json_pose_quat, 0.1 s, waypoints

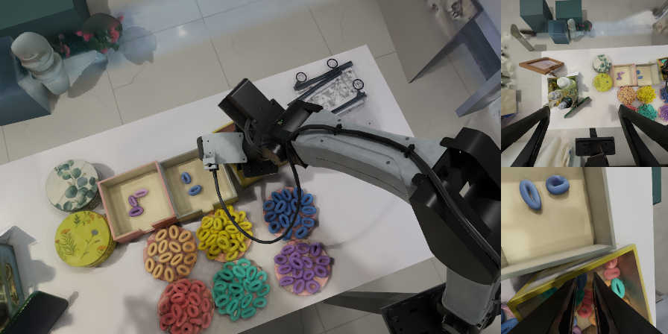R 392 -70 28, 27 27 -92, 96 -17 23, 24. L 279 350 319, 48 -1 -88, -3 -100 -1, 98. Camera 150 -4 759, 28 -10 -96, -35 -94 0
{"right": {"position": [0.392, -0.070, 0.028], "rotation": [0.016, -0.740, -0.644, -0.194], "gripper": 0.024}, "left": {"position": [0.279, 0.350, 0.319], "rotation": [0.000, -0.968, 0.014, -0.249], "gripper": 0.098}}

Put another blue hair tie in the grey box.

{"right": {"position": [0.390, -0.071, 0.023], "rotation": [0.017, -0.739, -0.645, -0.191], "gripper": 0.023}, "left": {"position": [0.280, 0.350, 0.320]}}
